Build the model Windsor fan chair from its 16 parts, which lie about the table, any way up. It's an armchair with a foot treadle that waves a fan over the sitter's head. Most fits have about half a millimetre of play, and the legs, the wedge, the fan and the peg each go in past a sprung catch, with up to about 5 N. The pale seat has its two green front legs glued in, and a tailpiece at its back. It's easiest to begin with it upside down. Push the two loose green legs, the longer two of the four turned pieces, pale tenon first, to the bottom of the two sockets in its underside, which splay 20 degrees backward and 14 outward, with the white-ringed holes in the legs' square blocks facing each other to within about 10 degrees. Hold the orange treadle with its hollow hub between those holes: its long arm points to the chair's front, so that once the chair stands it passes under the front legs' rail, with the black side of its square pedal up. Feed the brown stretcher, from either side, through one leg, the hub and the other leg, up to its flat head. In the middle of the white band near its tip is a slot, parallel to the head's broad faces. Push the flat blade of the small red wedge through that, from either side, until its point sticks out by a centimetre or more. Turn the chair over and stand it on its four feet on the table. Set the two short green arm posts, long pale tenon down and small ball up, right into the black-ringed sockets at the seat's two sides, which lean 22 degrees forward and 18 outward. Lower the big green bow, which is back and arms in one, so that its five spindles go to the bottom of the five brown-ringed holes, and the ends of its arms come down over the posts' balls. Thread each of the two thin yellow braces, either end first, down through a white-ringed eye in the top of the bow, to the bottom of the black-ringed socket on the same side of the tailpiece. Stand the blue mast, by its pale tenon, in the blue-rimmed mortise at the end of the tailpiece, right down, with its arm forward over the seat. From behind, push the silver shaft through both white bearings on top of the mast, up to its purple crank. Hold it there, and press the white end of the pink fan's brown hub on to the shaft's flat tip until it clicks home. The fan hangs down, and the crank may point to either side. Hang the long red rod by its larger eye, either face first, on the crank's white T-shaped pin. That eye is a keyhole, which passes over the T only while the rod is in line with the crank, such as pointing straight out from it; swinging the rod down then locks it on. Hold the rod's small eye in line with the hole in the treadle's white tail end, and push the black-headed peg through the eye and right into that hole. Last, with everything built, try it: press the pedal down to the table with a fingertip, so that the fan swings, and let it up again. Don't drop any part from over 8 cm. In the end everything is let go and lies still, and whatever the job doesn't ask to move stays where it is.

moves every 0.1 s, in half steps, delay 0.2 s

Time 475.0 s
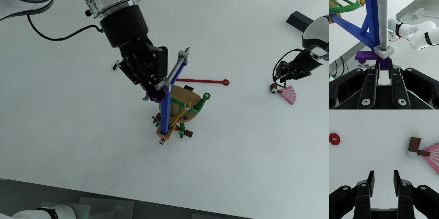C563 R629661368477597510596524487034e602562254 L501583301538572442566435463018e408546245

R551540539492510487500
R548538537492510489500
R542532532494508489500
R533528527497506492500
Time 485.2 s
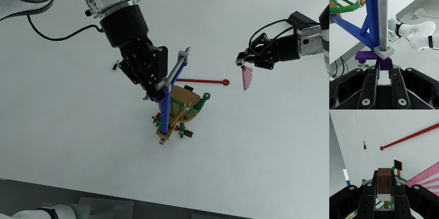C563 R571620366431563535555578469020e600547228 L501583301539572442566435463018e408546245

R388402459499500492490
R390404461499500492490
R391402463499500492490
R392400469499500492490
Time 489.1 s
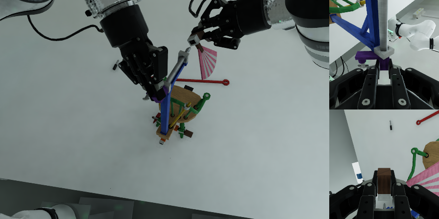C563 R525583350432564535556577468020e597543210 L501583301539572442566435463018e408546245

R496498485498500500490
R497500482
R499500482
R499502482
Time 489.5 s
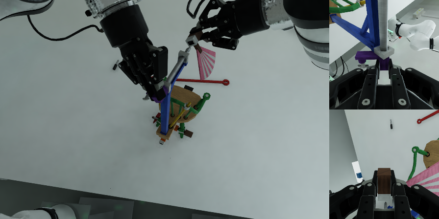C563 R524583349432564535556577469020e597543210 L501583301539572442566435463018e408546245

R499502482
R499502484
R500502488
R500502490
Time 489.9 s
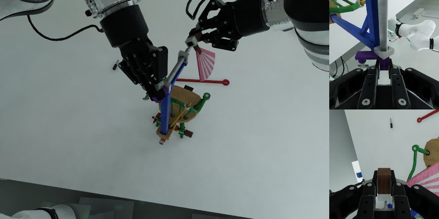C563 R523583348432564535556577469020e597543209 L501583301539572442566435463018e408546245

R501502492
R501502492
R501500494
hold
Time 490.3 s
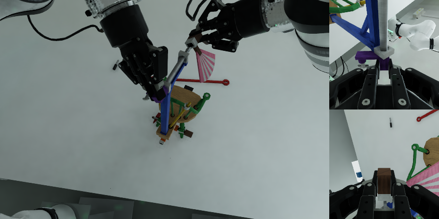C563 R523583347432564534556576468020e597543209 L501583301539572442566435463018e408546245

hold
hold
hold
hold
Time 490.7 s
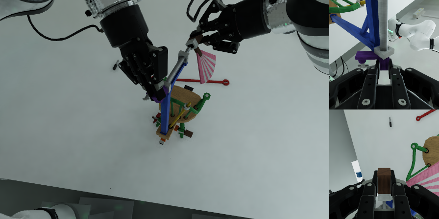C563 R524583346432564534556576468020e597543208 L501583301539572442566435463018e408546245

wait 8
R498502500
R498502498
R495502495
R495502493
R494500491
R494500489
R496498486
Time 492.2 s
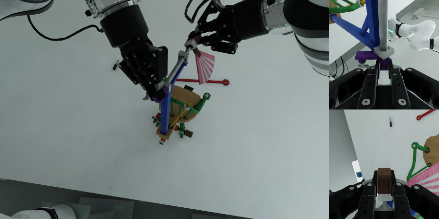C563 R523583346432564534556576468020e597543208 L501583301539572442566435463018e408546245

R496498485
R497496482
R495496479
R494498477
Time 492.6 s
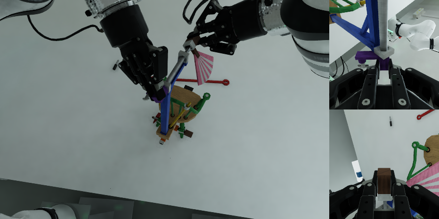C563 R522584346432564535556576468020e597543207 L501583301539572442566435463019e408546245

R492498477
R493498479
R493500481
R494498485
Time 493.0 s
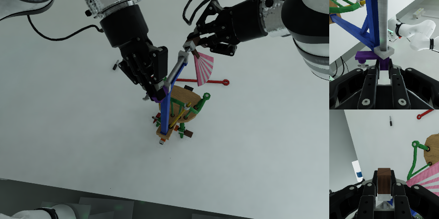C563 R522583345432564535556577468020e597543206 L501583301539572442566435463019e408546245

R494498487
R494498487
R494498487
R494498487
R494498489
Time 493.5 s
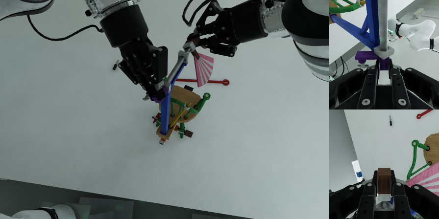C563 R522583344432564535556577468020e598543206 L501583301539572442566435463019e408546245

R499500494
R504500499
R507500505
R505500505
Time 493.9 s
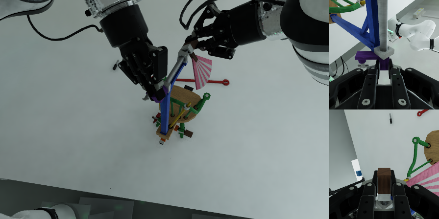C563 R520583342432564534556576468020e598543204 L501583301539572442566435463019e408546245

R505500505
R505500505
R503500504
hold
hold
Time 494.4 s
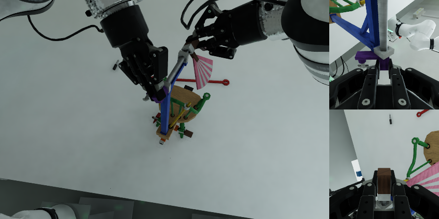C563 R521583342432564535556576468020e598543204 L501583301538572442566435463019e408546245

R498500500
R498500498 L500500502
R495500495 L501500504
R494500491 L501500504
R492500489 L503500506
R492500487 L503500506
R491500483 L503500508
R491500481 L503500508
R491500481 L505500507
R489500480 L506500509
R488500478 L506500509
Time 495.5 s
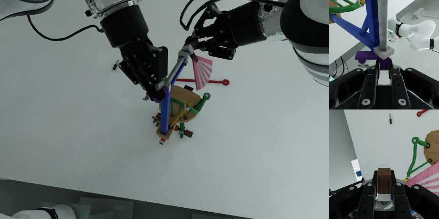C563 R521583342432565535556576468020e598543204 L501583301538572442566435463019e408546245

R488500476 L506500509
R488500478 L506500509
R491500481 L505500507
R491500483 L505500507
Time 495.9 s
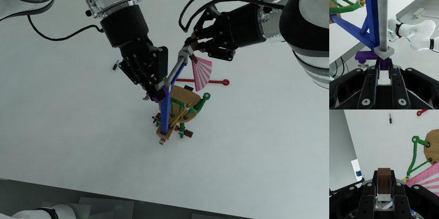C563 R520583341432565535556576468020e598543203 L501583301538572442566435463019e408546245

R494500487 L503500506
R494500489 L503500504
R494500489
R494500489
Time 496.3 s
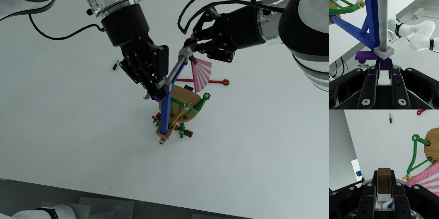C563 R520583340432565535556576468020e598543202 L501583302539572442566435463019e408546246

R492500489
R493498491 L501500504
R491498491 L501500506
R491498493 L501500506
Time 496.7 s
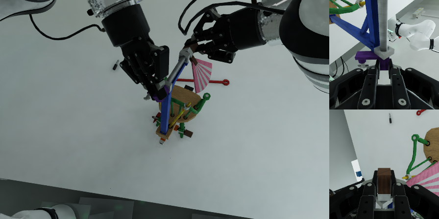C563 R520583339432564535556576468020e598543202 L501583302538572442566435463019e408546246

R491498493 L501500506
R496500499 L500500502
R500500502500500500490 L498500500
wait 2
L498500500500500500514
L498500500500500500509
L498500500500500500509
R501500504
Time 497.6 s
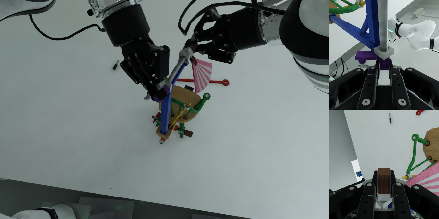C563 R520583339432564535556576468020e598543201 L501583302538572442566435463023e408546246

R503502506 L495500495
R503502506 L497500494
R503502506 L497500494
R503502506 L497500494
R503502506 L497500494
R503502506 L497500494
R503502506 L497500494
R503500506 L497500496
R503500506 L492494499
R501500506 L488488504
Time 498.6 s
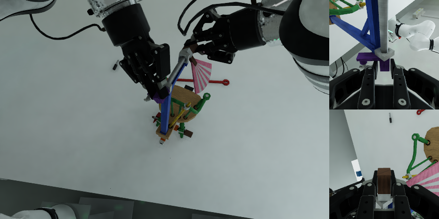C563 R520583339432564535556576468020e598543201 L501583302539572442566435463027e408546246

R501500506 L481476509
R501500506 L476466514
R501500506 L480470513
R501500504 L482470515
